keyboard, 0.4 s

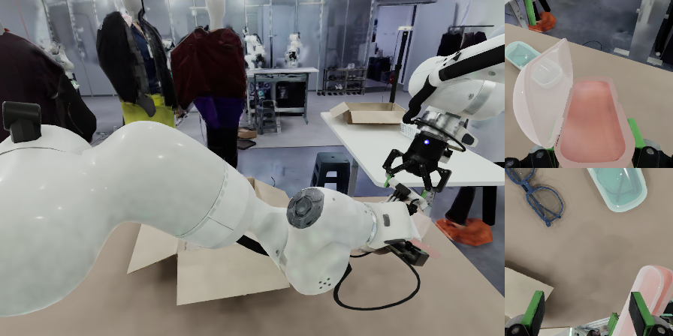R 385 388 634, -35 93 -13, 65 14 -75, 83. L 332 429 483, 76 54 36, 43 0 -90, 58. Camera 558, -1 43 90, 100 3 0

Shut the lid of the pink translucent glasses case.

R> d1 r25 s70 k4 e12 l5 L> x40
